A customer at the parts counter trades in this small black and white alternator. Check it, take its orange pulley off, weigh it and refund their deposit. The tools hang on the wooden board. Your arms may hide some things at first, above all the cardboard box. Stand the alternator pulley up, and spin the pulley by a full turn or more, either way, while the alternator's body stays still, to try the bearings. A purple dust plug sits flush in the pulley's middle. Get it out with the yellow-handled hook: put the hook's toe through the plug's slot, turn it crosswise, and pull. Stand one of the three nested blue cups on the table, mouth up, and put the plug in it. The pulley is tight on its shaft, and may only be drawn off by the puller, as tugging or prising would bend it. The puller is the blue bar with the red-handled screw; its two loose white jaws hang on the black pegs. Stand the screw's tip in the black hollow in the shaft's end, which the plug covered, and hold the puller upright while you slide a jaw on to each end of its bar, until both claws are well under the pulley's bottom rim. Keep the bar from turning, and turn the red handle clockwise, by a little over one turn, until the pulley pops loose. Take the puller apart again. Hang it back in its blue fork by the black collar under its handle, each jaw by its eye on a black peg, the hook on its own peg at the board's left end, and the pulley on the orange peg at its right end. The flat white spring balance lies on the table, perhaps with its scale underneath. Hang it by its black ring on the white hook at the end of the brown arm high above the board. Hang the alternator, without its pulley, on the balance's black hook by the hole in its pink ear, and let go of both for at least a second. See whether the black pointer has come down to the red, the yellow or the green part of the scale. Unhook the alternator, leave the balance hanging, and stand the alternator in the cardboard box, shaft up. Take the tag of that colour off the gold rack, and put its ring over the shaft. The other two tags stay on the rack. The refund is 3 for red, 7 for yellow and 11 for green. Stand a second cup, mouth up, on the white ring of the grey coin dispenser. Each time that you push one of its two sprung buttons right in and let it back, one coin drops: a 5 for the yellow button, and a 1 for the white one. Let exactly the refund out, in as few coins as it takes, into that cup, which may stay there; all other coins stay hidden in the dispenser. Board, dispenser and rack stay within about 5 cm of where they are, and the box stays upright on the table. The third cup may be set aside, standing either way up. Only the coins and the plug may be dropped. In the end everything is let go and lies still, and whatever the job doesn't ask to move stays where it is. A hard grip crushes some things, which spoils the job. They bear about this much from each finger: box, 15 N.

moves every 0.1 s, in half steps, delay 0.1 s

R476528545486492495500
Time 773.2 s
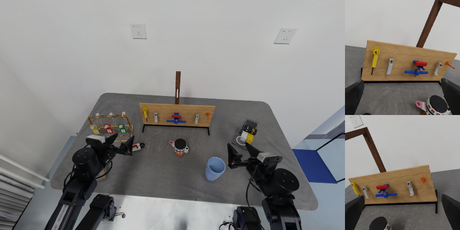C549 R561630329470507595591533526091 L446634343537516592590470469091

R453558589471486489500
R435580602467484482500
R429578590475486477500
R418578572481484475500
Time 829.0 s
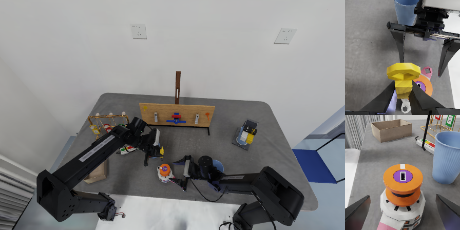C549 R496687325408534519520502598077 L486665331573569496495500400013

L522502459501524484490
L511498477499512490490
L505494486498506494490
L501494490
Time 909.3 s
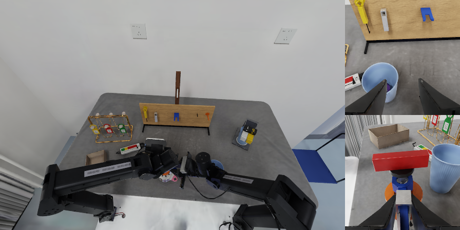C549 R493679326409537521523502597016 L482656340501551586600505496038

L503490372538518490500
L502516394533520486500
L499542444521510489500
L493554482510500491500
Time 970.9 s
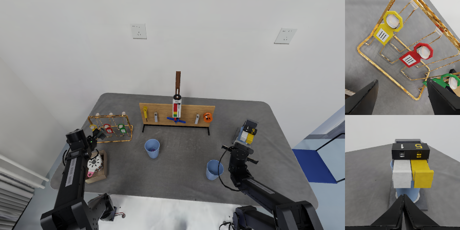C549 R589675356548525584587502450000 L395669365484559580572452550057

L513484551545552586500
L513510547542544582500
L512530543540538576500
L508538530531524550500
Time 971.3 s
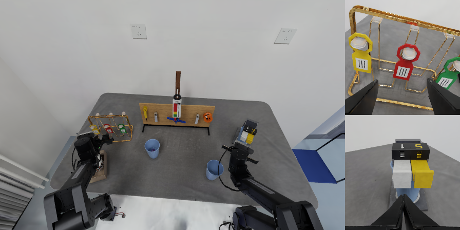C549 R589675356548525584587502450000 L399677372489536593597486518057

L503528518524514529500
L501510512517506513500
L502502508512504507500
L502490506510504505500
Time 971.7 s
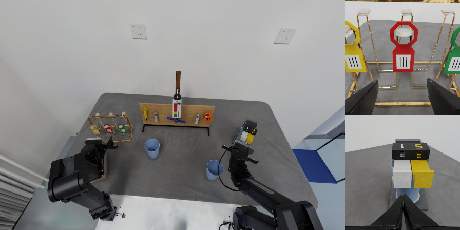C549 R589675356548525584587502450000 L399686374491527596600499510057

L502488504508504506500
L502484504506504504500
L502486502504502504500
L504488502
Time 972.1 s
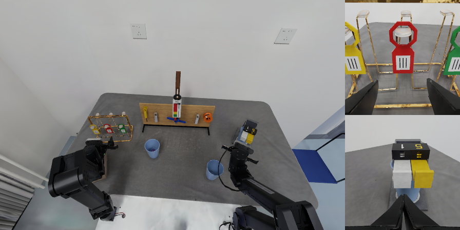C549 R589675356548525584587502450000 L399686374491525596600500509057

L502490502
L500492502
L500494502
hold
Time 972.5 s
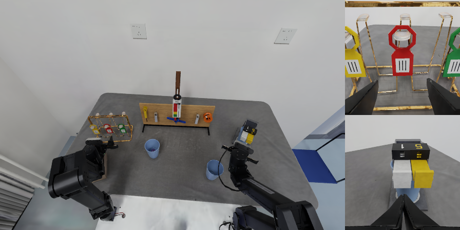C549 R589675356548525584587502450000 L399685374491523597600501509057

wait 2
R509500518 L499504524502498500493
R520500537 L497512548502496500493
R524498545 L495512556
R522496541 L493510550
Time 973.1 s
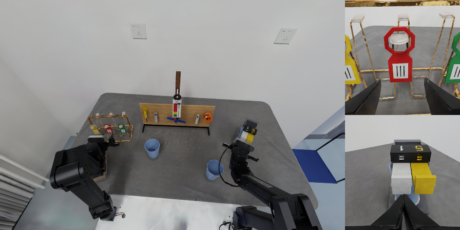C549 R591675359548526584586502450000 L400686379492523597600502508051

R520498537 L492510542
R518498535 L494512538
R516498529 L495506522500496498476
R513498523 L498504508500496498476
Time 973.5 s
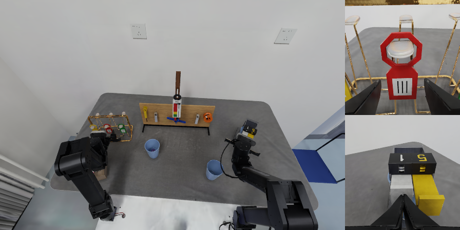C549 R596675367548526584586502449000 L399688388490522597600502510046

R507498514 L498504500500498498486
R502498506 L498502500500498498494
L498502498500498498494
L498502498500498498494
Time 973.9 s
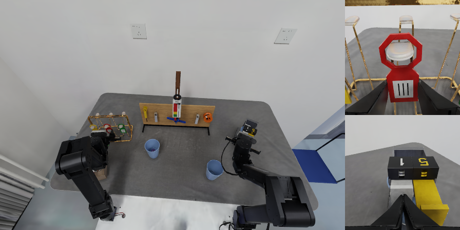C549 R597675369548526584586502450000 L399688389489522597599502510034

R491498490 L498502500500498500504
R485498477
R480498469
R480500467
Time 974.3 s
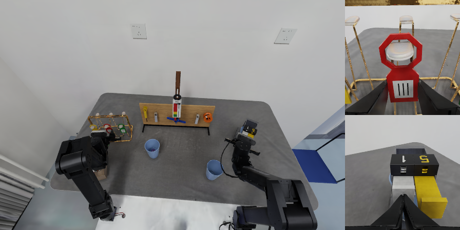C549 R595675366547526584587502451000 L399688389489522597599502511034

R482502467
R482502465
R491502476
R499504488
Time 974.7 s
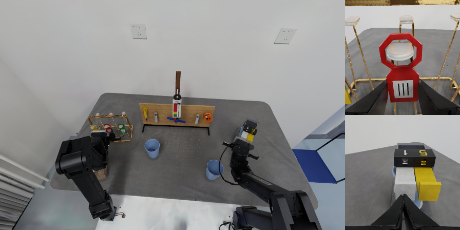C549 R591674361547525585587502451000 L399688389489522597599502511034

R502504496
R502504496
R502504496
R502504496
hold
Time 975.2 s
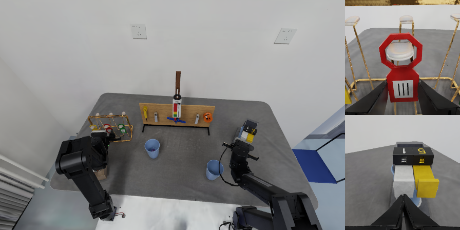C549 R591675360547525584587501451000 L399688389489522597599502511034

hold
hold
hold
R509500512 L500496492
R515500523502502500500 L501490486
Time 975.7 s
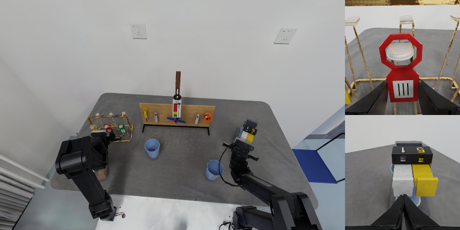C549 R591675360548526584587501450000 L399688389489522597599502511034

R516496531 L504492468
R514494533 L506492456
R514494531 L507492450
R514494529 L509492451
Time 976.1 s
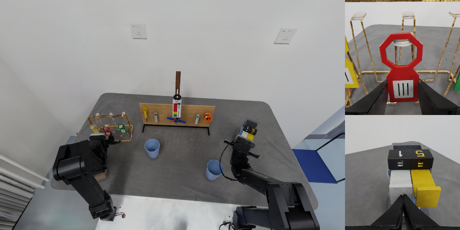C549 R594676364550526583586502448000 L398688382487524596599501513033

R509494526 L513478445500504502500
R507494522 L515470439496504502500
R505494514 L514460425486502503500
R502494508 L513462411476500501500
